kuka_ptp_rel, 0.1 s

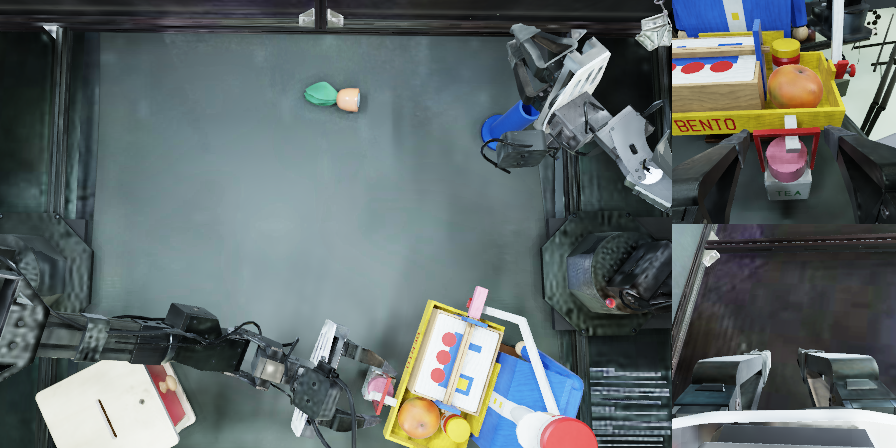R joints -42 -35 55 69 -15 -155, 281 -241 262, 80 53 -26, 21 15 97, 22. L joints -15 22 26 8 -35 -6, -168 -84 118, -33 -91 -24, -94 34 1, 60. Camera -7 3 835, 11 -4 -99, -1 -100 4

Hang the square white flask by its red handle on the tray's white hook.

R: GRIP(21.8)
L: PTP_REL {A1 0.00, A2 -0.12, A3 -0.02, A4 0.04, A5 0.24, A6 -0.04}
L: GRIP(64.6)
